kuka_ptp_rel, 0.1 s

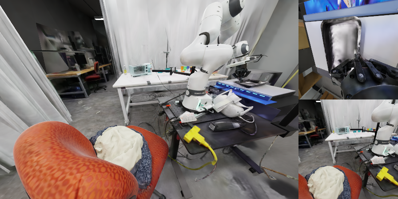R joints -128 33 -35 -108 -2 132 17, 605 146 105, 5 -35 -94, -10 93 -35, 9. Camera -407 -482 373, 14 87 -47, 98 -18 -5

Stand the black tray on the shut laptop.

PTP_REL {A1 0.04, A2 0.03, A3 -0.07, A4 0.02, A5 0.06, A6 0.00, A7 -0.07}
GRIP(0.2)
